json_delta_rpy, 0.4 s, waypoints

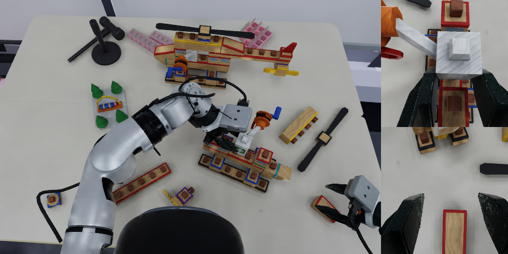R 171 -318 78, 42 60 -68, 79 -61 -5, 54. L 284 -109 132, -29 -65 -71, -93 37 4, 31. Camera 63 -5 700, 42 1 -91, 1 -100 0

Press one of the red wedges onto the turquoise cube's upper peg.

{"right": {"position": {"x": -11.6, "y": -16.5, "z": -13.4}, "rotation": {"roll": -2.2, "pitch": 0.1, "yaw": -2.7}, "grip": 0.67}, "left": {"position": {"x": 0.0, "y": -1.9, "z": 4.0}, "rotation": {"roll": -0.8, "pitch": -0.7, "yaw": -0.5}, "grip": 0.00}}
